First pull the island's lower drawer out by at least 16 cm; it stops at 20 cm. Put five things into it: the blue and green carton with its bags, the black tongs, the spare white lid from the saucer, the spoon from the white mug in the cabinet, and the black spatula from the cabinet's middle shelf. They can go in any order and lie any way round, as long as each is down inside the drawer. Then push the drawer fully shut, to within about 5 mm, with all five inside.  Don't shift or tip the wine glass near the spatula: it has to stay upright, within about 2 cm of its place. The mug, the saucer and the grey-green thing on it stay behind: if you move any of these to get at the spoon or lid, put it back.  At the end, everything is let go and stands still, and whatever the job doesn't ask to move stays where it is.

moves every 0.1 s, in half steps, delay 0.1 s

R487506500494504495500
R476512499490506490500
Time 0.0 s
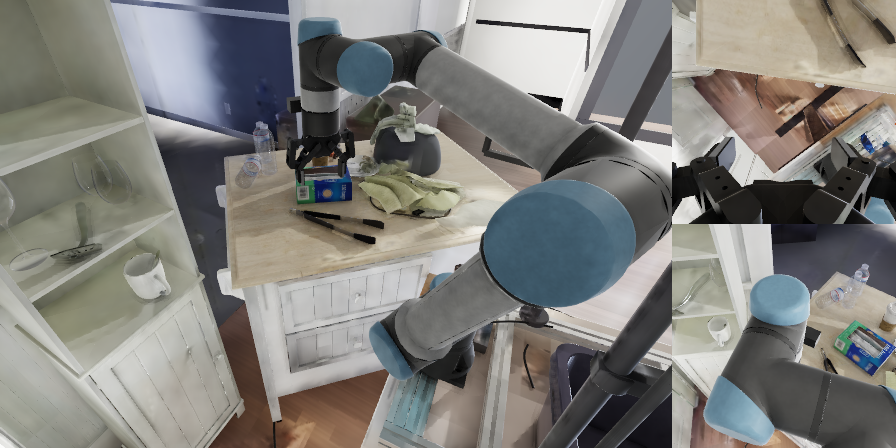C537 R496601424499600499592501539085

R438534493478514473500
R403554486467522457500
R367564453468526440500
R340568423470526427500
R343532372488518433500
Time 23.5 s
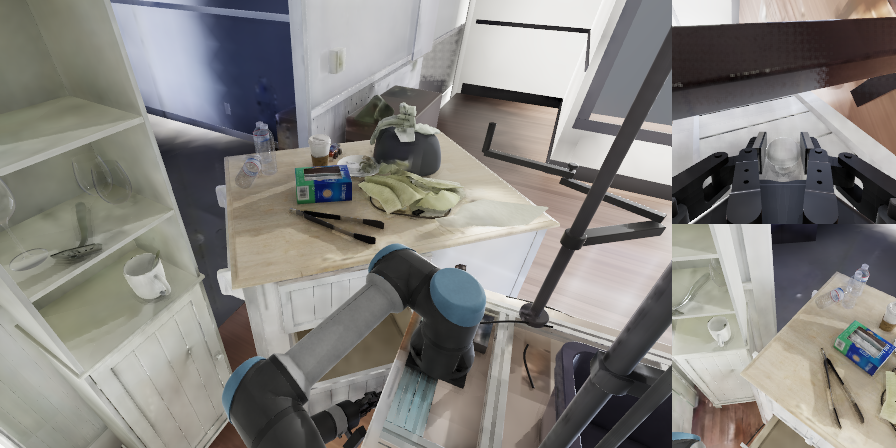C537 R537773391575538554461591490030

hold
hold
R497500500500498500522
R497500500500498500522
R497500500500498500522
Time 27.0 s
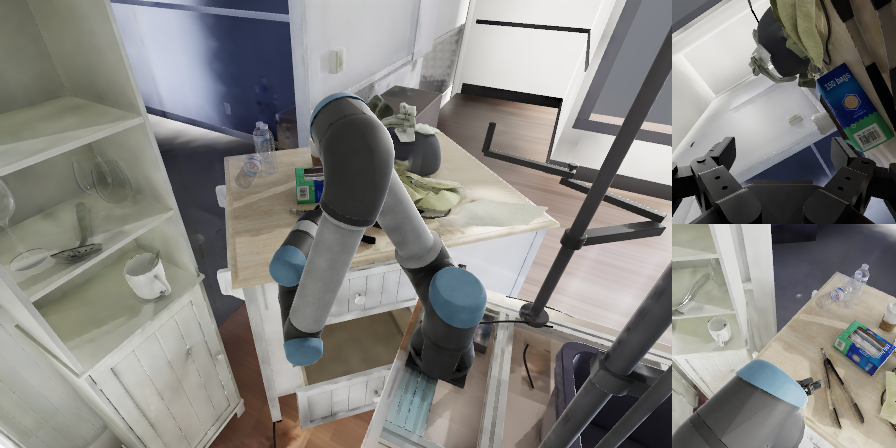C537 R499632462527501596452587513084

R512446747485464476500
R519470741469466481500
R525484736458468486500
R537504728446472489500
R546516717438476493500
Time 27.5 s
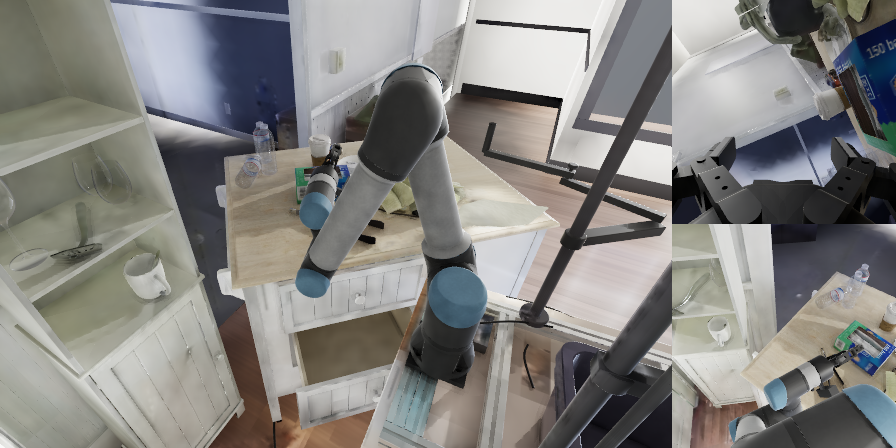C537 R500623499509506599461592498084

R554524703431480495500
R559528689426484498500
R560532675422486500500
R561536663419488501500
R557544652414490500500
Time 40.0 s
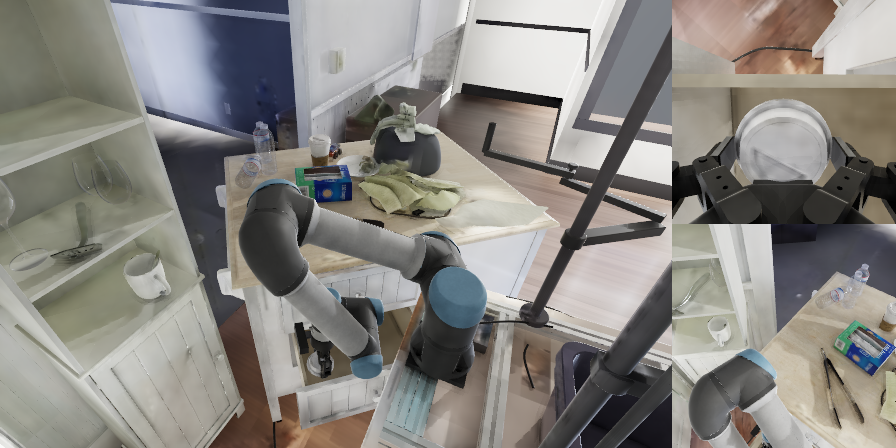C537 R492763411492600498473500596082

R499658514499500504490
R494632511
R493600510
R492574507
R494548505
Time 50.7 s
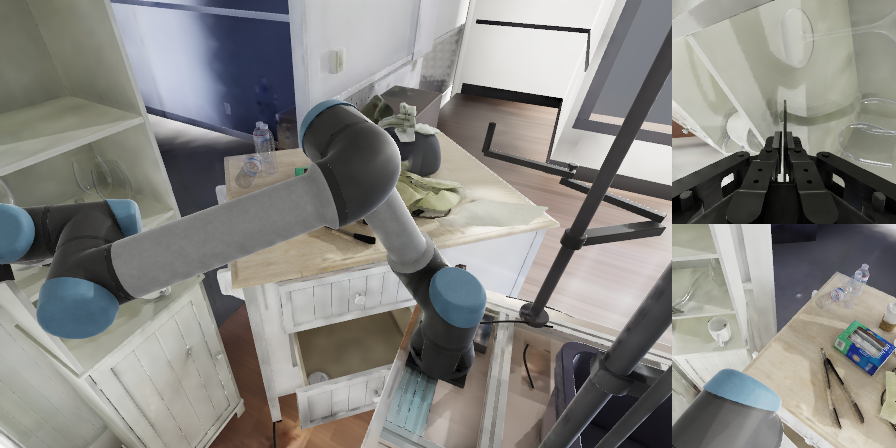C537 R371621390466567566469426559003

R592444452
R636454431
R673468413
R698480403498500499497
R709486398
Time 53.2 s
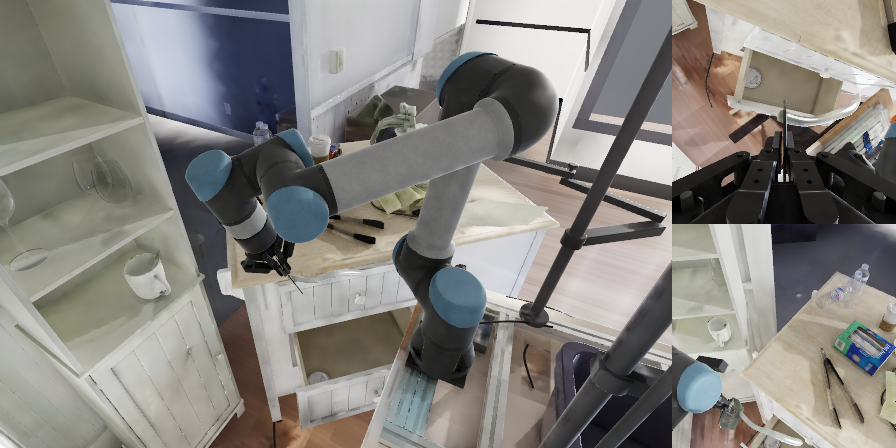C537 R477645394530594517583465544003

R538738539493536510497
R539740538496524505497
R542742534498516499497
R546742533501506496497
R548742529502500491497
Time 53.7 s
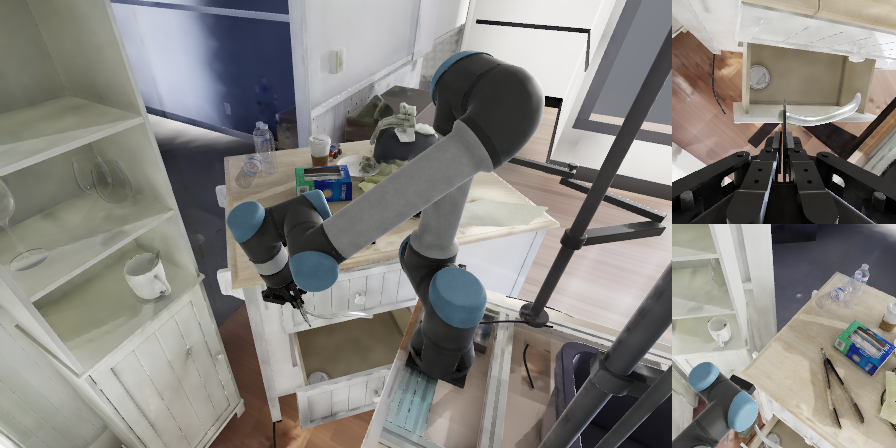C537 R481677399528595511590470532003

R551740529503496490497
R552740527504492488497
R554740529505492486497
R554740529505490486497
R559736535507486485497
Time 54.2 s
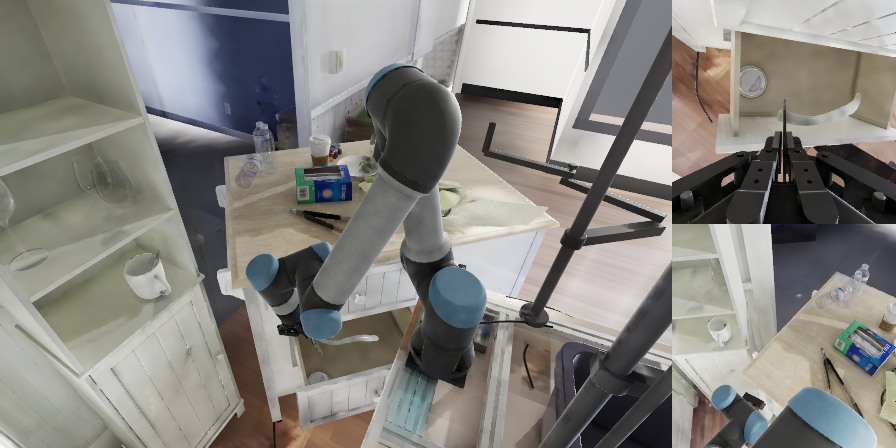C537 R487713403532594512588465533003

R562732540509480482497
R568714550511470479497
R572696558514462475497
R576678568518450471497
R578664575520444467497
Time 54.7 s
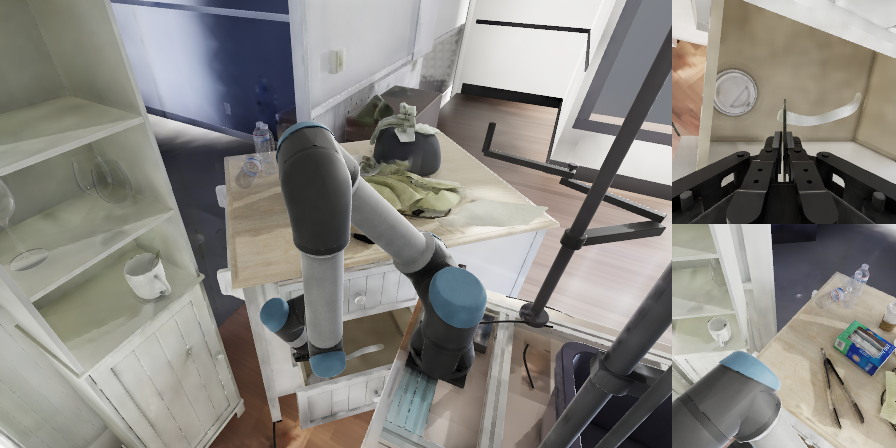C537 R496749410539589523578454542003

R574646572520444467497
R567632567520446470497
R553612553515456477497
R542596544515466481497
R530574530510476487497
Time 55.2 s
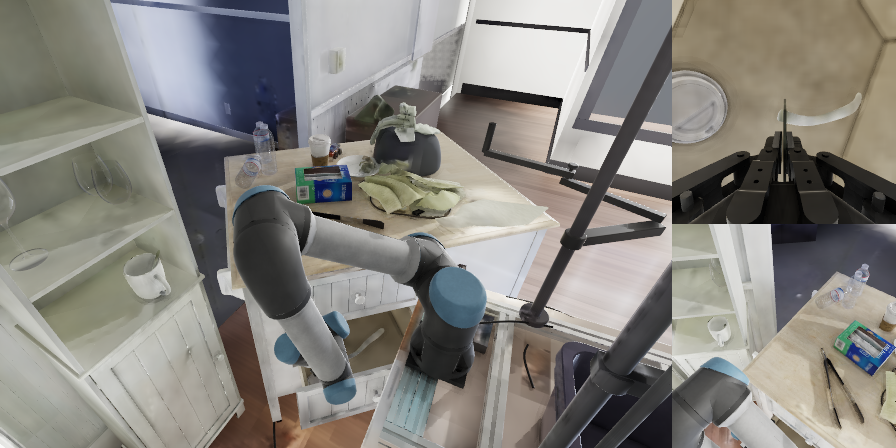C537 R505767419543581541559441554003

R523556523507482490497
R515536514505488494497
R511522509504492495497
R508512506
R506506502
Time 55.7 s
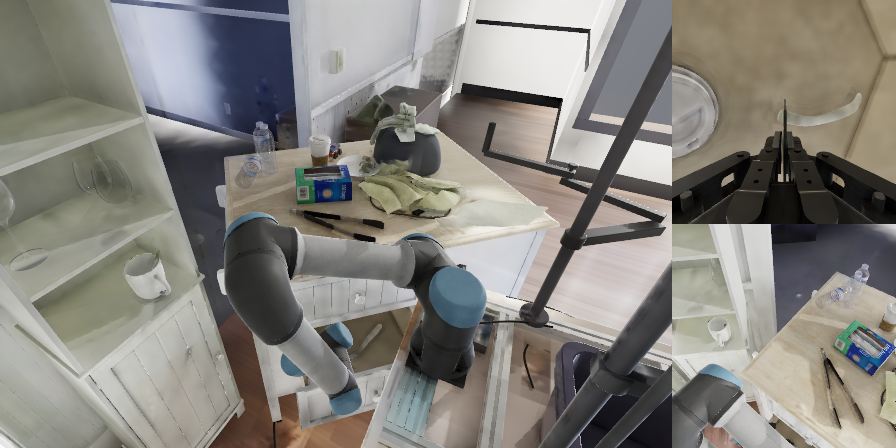C537 R507775422543577547552436557003

R506504502
R506502502
R506502502
R504502501
hold
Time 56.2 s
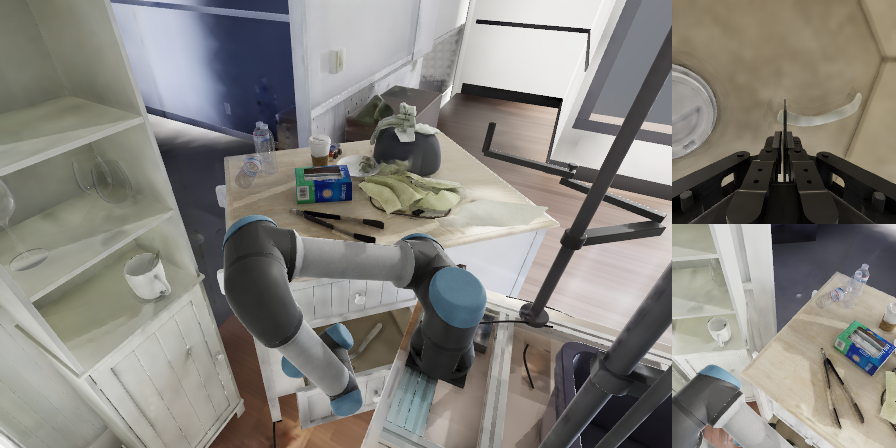C537 R508776423543576548551435557003

hold
hold
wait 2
R500498500500502500535
R498498499500502500535
R498498499500502500535
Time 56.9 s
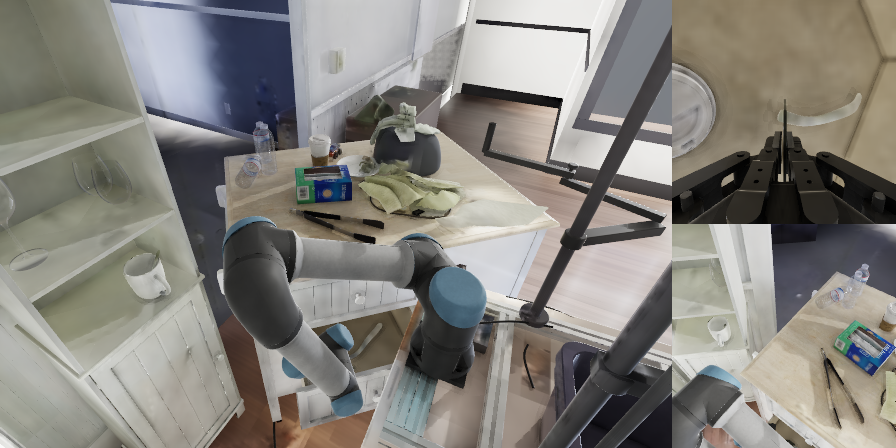C537 R508776423543576548550435557003

R498498499500500500535
R490484490496504505522
R479472481493506510507
R466428456481514518500
R453386436471520525500
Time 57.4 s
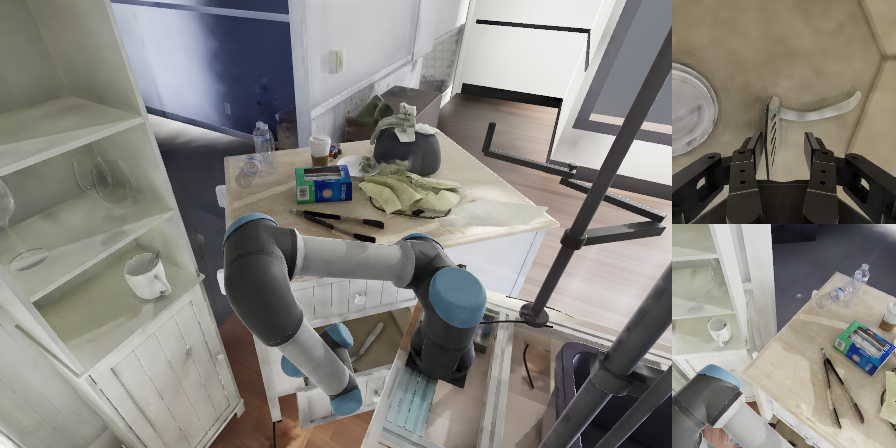C537 R507774422543577547552437557038

R451340422465522529500
R455306415464522530500
R444284425480518535500
R434274434500514540500
R408282452527510546500
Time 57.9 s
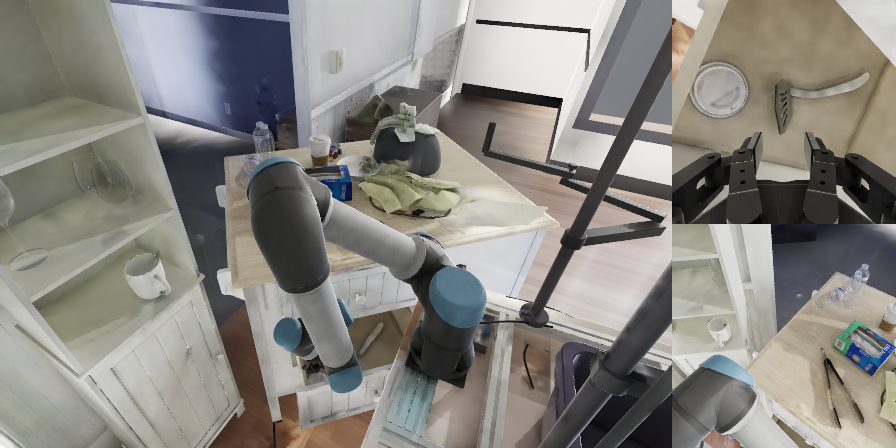C537 R499751411534589531566454559038

R386294465551508552500
R367310476567506557500
R355320482577504561500
R353328485580502566500
R351332487582500568500
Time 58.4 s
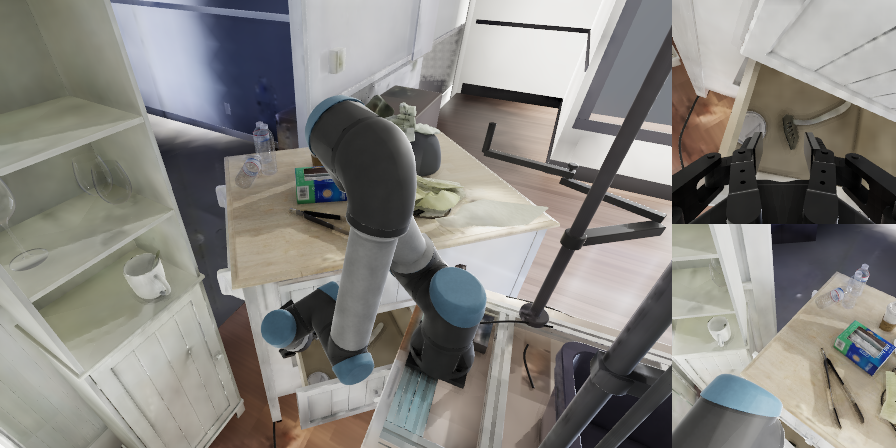C537 R482721406513584552580460545038

R356334488582496571500
R359334490581494572500
R359334490578488572500
R360332491577484574500
R359338493571478572500
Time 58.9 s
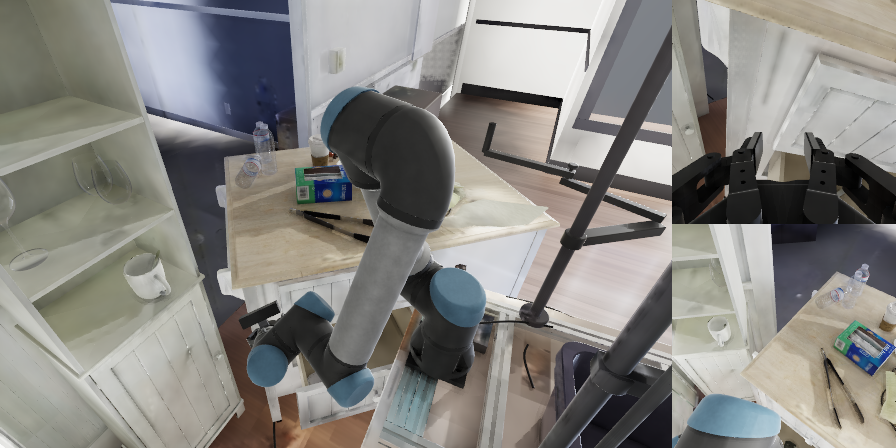C537 R461696406487554583592475531038

R361342494565474570500
R358356497556468565500
R358366502547464561500
R354384509533460556500
R351400514522456550500
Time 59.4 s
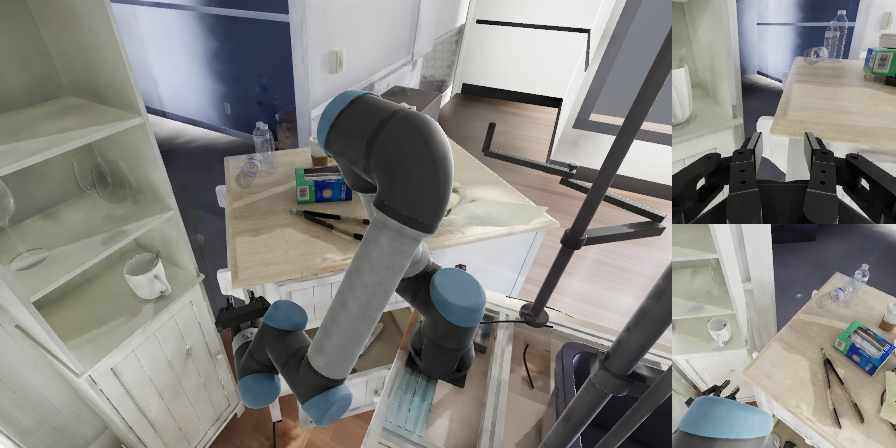C537 R439671406461512591592499539038

R365424518514458541500
R380444521501462531500
R374454529494460528500
R362466545476456525500
R347474559463450522500
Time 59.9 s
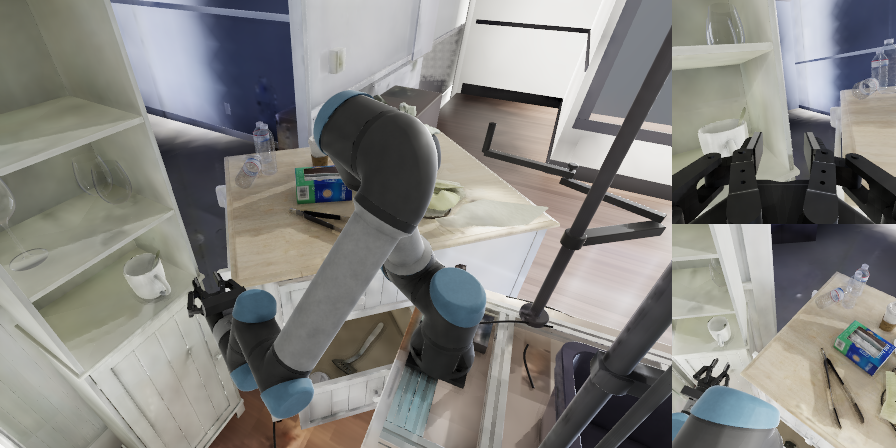C537 R421660409444498583582513556038

R349490576448452518500
R357504584436454514500
R389512576440464509500
R417516565445472506500
R450514545462482504500
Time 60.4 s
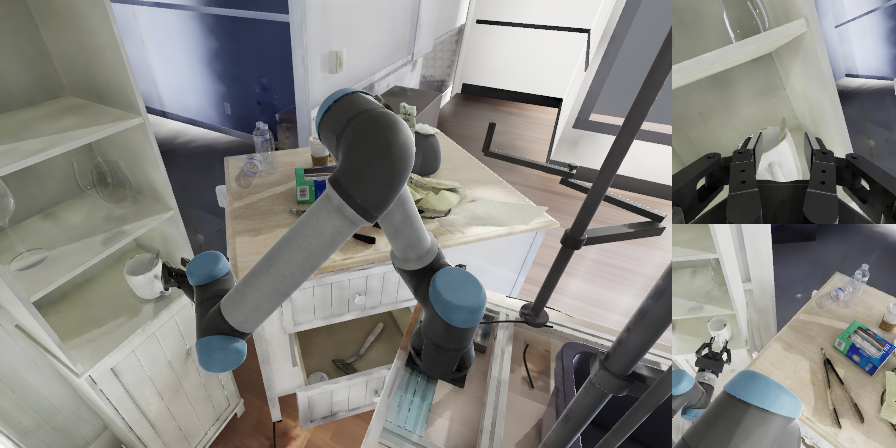C537 R398658421424512564563538568038

R471510528476490502500
R485508513487494500500
R492506507496498499500
R495506504
R497504500
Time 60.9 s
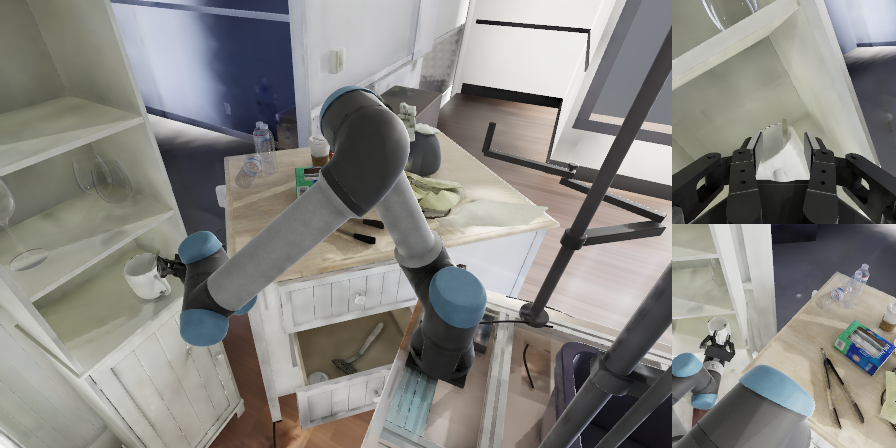C537 R395659424421517559560545566038

R497504500
hold
hold
hold
hold
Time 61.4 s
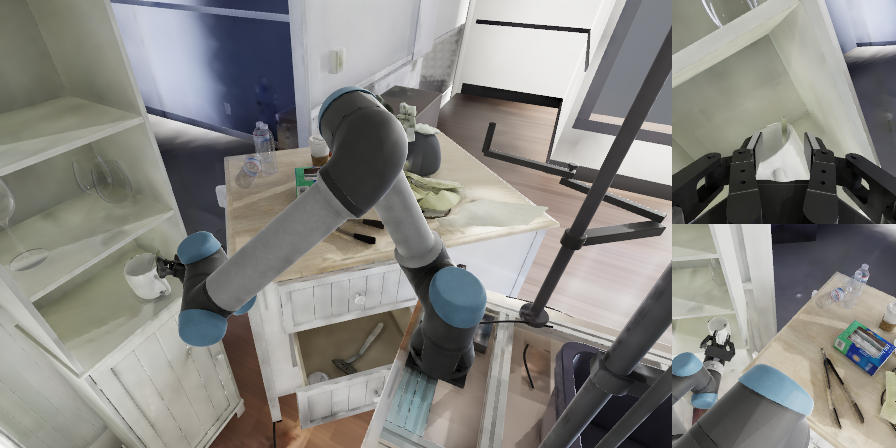C537 R395659424421517559560545566038

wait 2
R492502507500500500488
R485504513500500500488
R461510531500500500488
R442514546
R437516550
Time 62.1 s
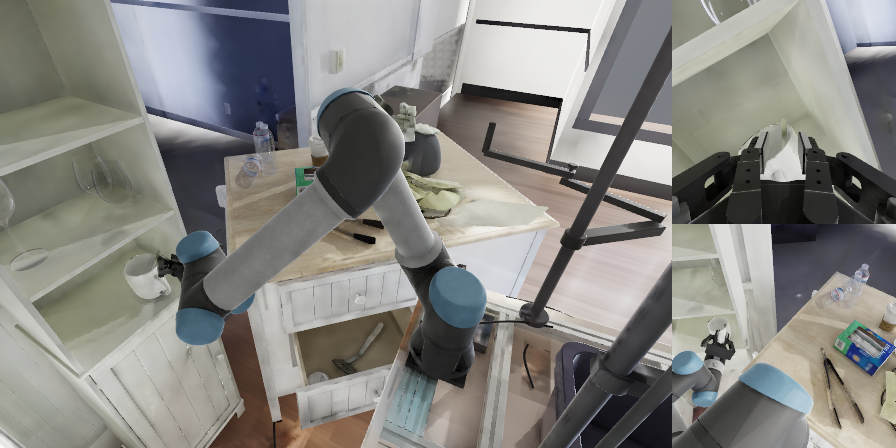C537 R393660426422517559560545566027

R437516550
R450512539
R461510531
R474506521
R486504512
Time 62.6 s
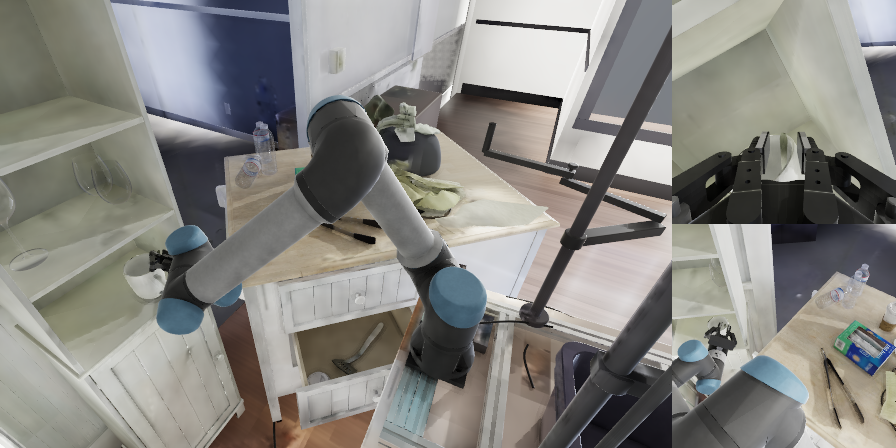C537 R384662432422517560560545566026

R492502507
R498502503
hold
hold
hold
R500500500500500500474
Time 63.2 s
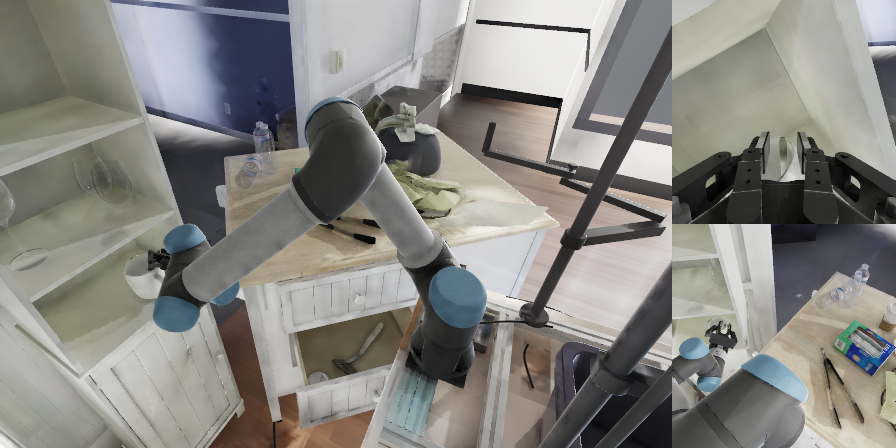C537 R383662433421517559560545566026

R500500500500500500474
R500500500500500500474
hold
R500500500500500500488
R500500500500500500492
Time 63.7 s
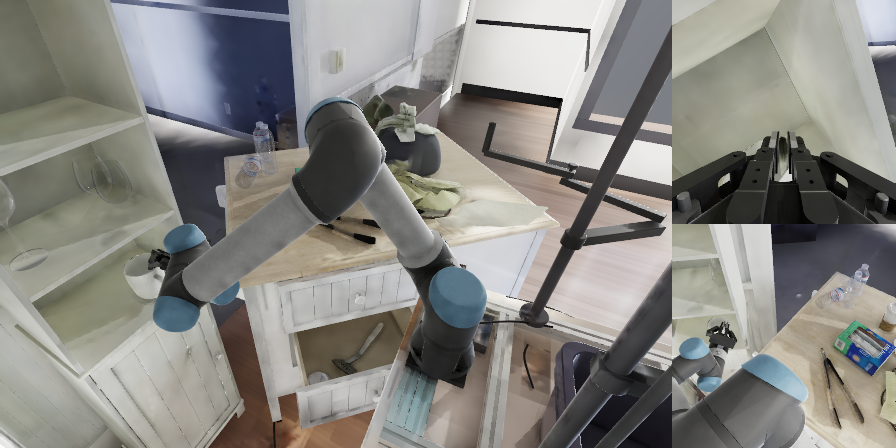C537 R383662433421517559560545566008

R500500500500500500492
R500500500500500500492
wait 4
R503492500
R504484498503500502492
R512464497505500509492
R519442495509500515492
R533424490515500524492
R544410486518500532492
R560404481524500541492
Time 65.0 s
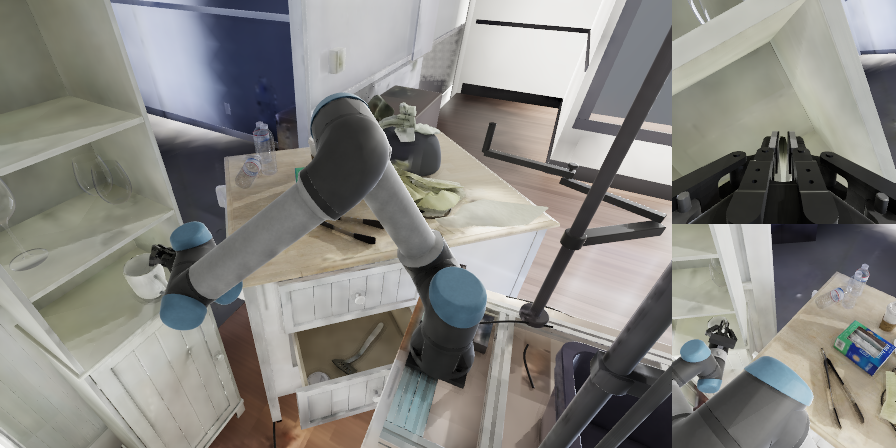C537 R386656433421509560557546568008

R574400479529500548492
R585398475531500552492
R595398472531500554492
R613398461520500536492
R631400451509500517492
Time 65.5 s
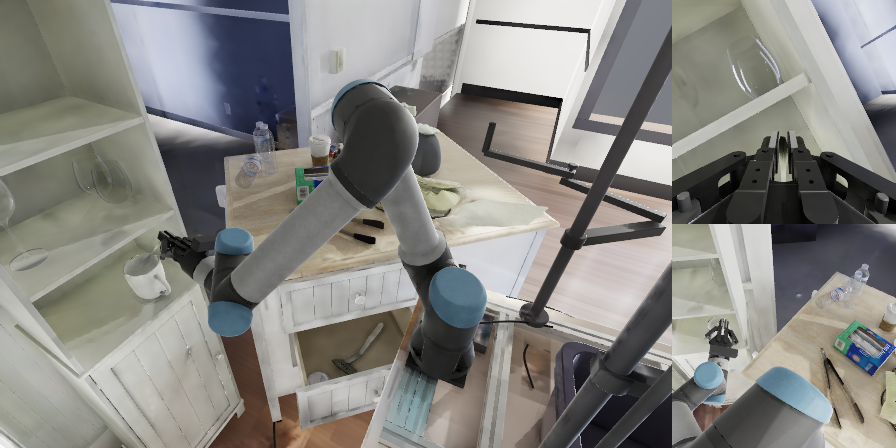C537 R397642430422481559545547575008

R646412441493498487492
R655424433482494461492
R642448437475488441492
R612466452478488443492
R603482458475484431492
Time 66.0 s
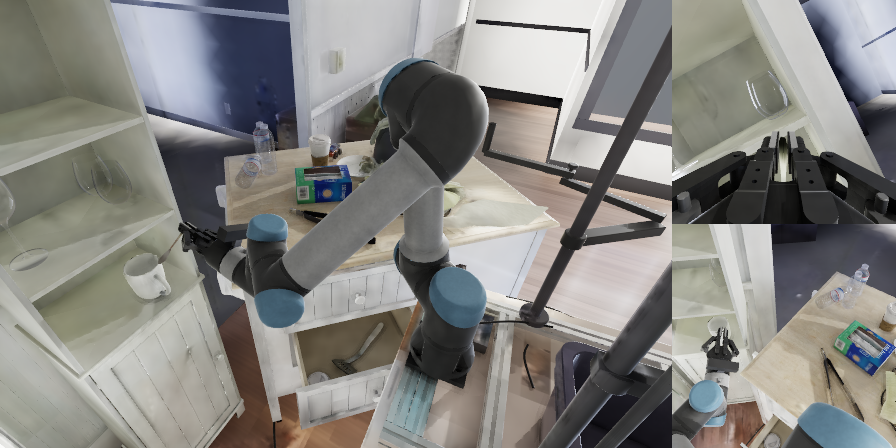C537 R415631421419492558548546574008

R592496462474480419492
R586506463471476410492
R582516462468472400492
R579522462466470393492
R581526464467468389492
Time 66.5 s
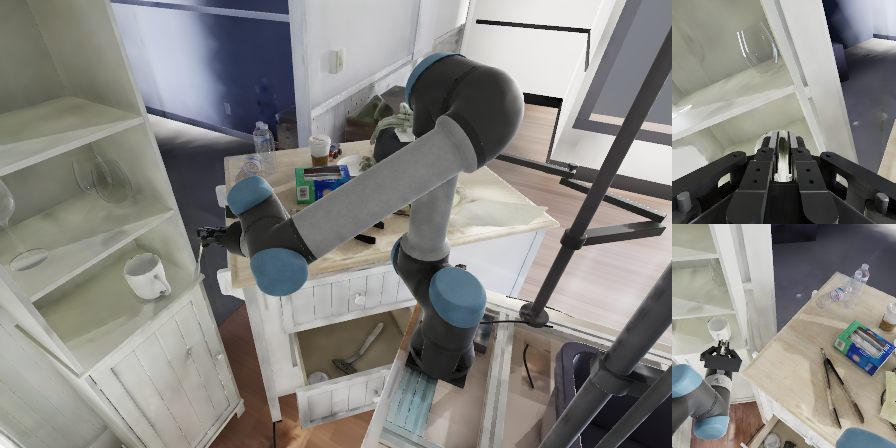C537 R427631416418531548556534575008

R580530465465468388492
R578530467465468388492
R576530467466468390492
R574528469467468392492
R573526468466468393492
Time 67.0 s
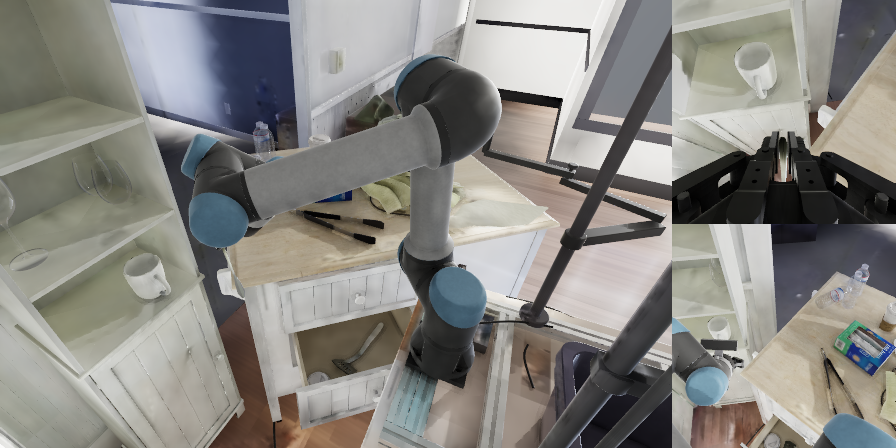C537 R438636411445579526557513581008

R573526468466466393492
R570526468466466393492
R570526468466466393492
R570526468466466393492
R573530470468466394492
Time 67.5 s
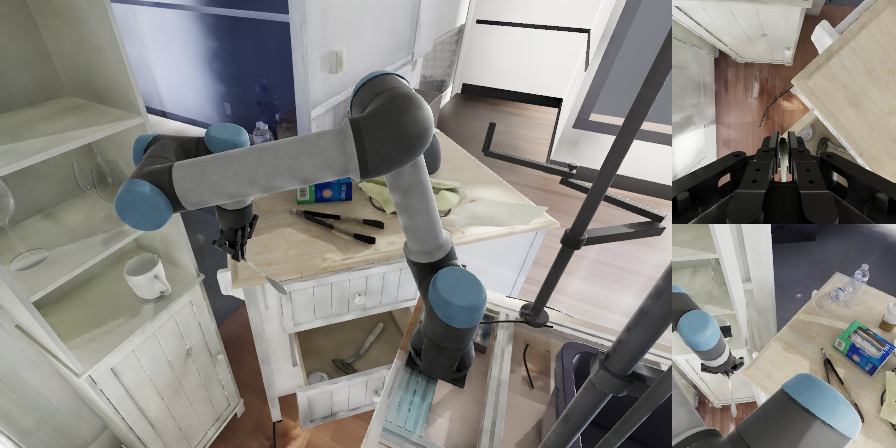C537 R450642406500600503542497591008

R575532472468464394492
R585544475469460396492
R594554476468456397492
R613584484473450411492
R631610490473444424492
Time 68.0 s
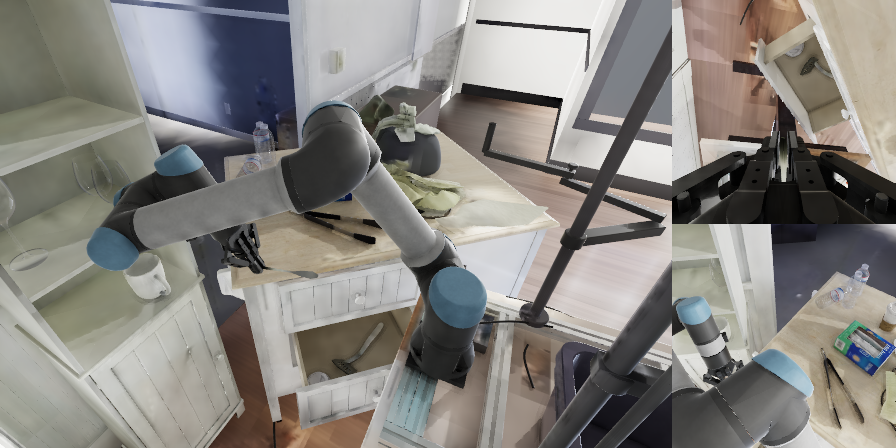C537 R461647402548588494523494597008

R640638504479444461492
R646658514484446495492
R645672525488450529492
R644680532493454552492
R636686536493460562492
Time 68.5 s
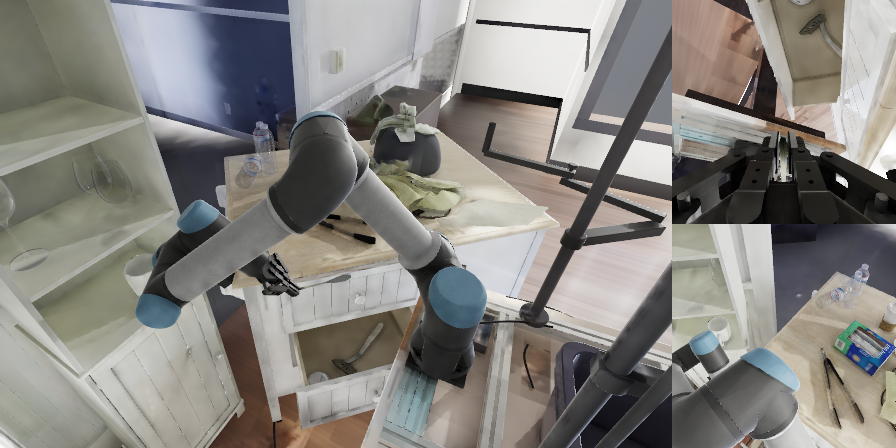C537 R481668403563578501495503600008

R630690537494464564492
R623694537495470556492
R616698536495476549492
R608702533495482536492
R602706531498486526492
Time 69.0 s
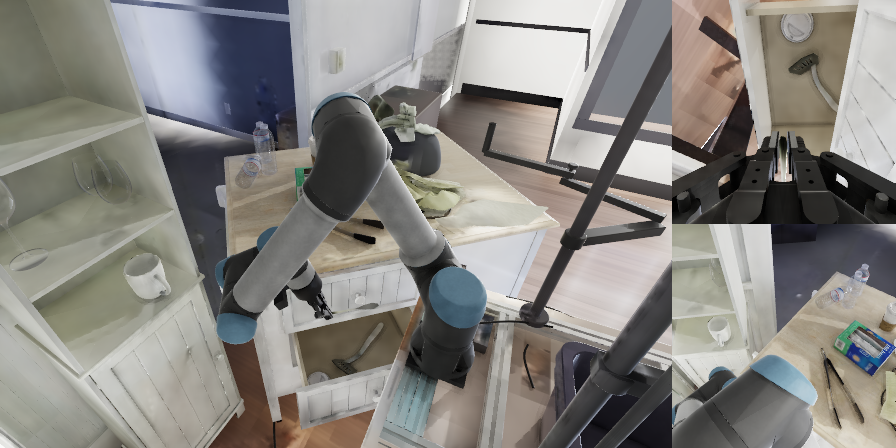C537 R502701409534594507475501597008

R598708530498488519492
R596710529497490513492
R594712529498492509492
R594714529498494509492
R591710529498496506492
